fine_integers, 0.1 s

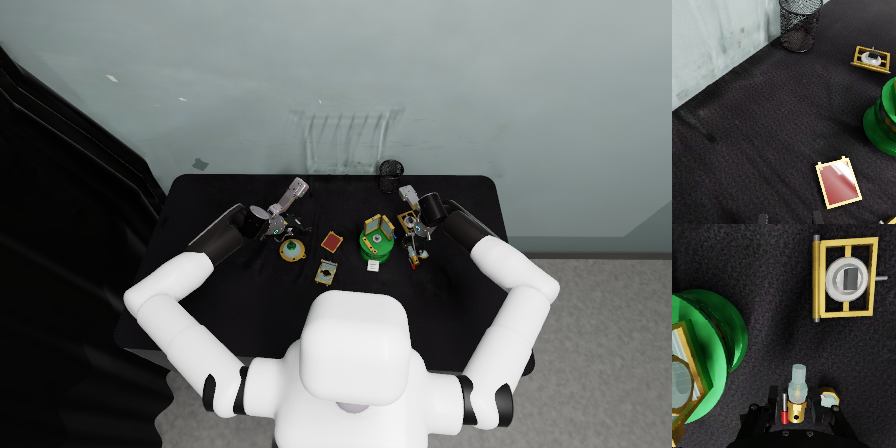R 519 -192 59, 12 9 -99, 36 -93 -4, 29. L 554 167 96, 45 -46 -77, -71 -71 0, 43. Camera -100 23 1249, 50 3 -87, 5 -100 0
51875,-19242,5879,-30197,-5645,-2049,2851,55357,16676,9580,25198,-10467,9121,4327

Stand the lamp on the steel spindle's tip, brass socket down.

52178,-19735,5521,-30461,-5733,-1975,2880,55361,16676,9589,25198,-10464,9130,4360
